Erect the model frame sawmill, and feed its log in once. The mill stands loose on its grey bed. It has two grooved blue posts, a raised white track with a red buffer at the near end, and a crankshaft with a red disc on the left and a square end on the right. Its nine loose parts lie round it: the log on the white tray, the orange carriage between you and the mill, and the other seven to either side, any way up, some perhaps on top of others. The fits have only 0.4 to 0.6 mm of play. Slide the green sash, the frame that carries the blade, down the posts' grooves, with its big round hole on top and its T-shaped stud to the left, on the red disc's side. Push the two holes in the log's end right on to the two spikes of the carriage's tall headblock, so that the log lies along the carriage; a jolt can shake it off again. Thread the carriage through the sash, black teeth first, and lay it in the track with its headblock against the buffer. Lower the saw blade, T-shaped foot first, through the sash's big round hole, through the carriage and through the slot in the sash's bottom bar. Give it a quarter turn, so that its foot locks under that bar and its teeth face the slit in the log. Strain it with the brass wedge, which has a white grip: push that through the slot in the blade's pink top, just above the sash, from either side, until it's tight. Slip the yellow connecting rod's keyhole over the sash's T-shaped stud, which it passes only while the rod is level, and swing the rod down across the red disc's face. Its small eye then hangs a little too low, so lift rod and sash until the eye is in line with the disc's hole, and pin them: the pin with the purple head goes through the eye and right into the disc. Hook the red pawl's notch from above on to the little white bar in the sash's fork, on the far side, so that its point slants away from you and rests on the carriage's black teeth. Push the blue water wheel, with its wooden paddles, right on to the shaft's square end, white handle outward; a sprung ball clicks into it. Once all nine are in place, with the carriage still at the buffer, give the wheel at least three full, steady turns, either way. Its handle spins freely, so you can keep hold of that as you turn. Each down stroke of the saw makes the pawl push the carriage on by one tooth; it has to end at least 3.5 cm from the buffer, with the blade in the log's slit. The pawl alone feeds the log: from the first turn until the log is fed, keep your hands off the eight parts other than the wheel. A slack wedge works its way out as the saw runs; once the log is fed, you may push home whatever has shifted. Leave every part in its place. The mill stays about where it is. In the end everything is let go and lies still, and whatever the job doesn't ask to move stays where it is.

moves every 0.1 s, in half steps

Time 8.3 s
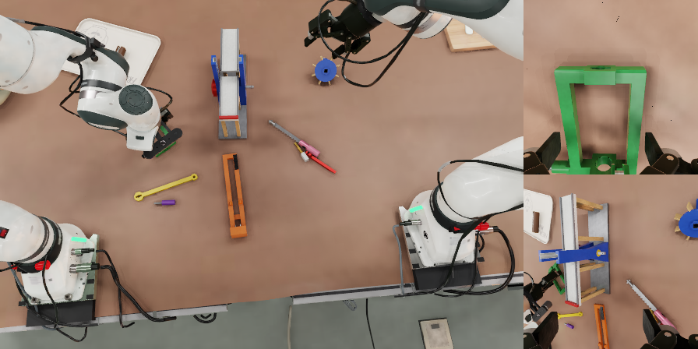C570 R532700404443582499582557501090e620599308 L411770383480595523423500436089e375609330

L495514506
L498510504
L498508504
L498504504
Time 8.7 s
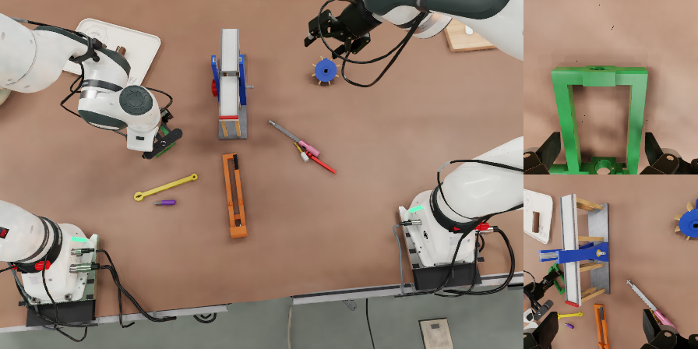C570 R532700404443582499582557501090e620599308 L411771383480595523423500436089e375610331

L498502504
L498502504
L498502504
hold
hold
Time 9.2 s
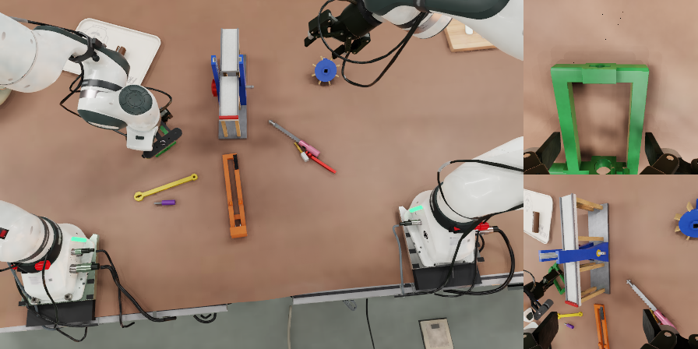C570 R532700404443582499582557501090e620599308 L411771384480595523424500435089e375610331

hold
hold
L500500500500500500460
L500500500500500500460
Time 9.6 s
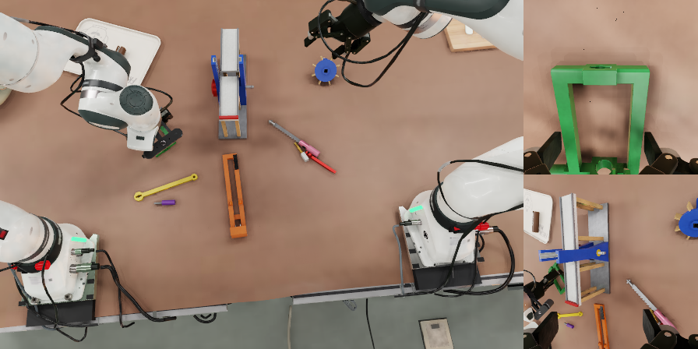C570 R532700404443582499582557501090e620599308 L411771384480595523423500436082e375610332

L500500500500500500460
L500500500500500500460
L500500500500500500460
L500500500500500500460
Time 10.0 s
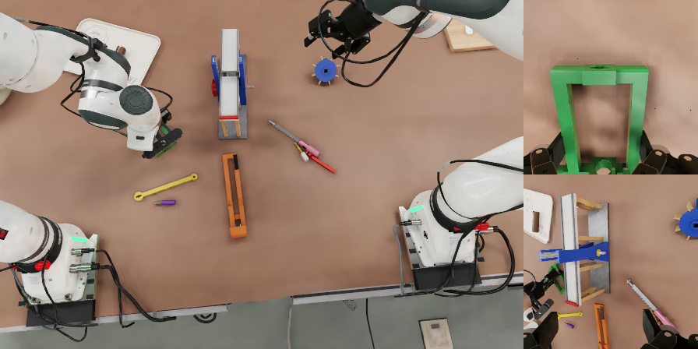C570 R532700404443582499582557501090e620599308 L411771384480595523423500436076e375610331

hold
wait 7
R500494498508486499460 L500470500
R498488496514472499460 L500440500
R491480491520460498460 L482424494500490502490
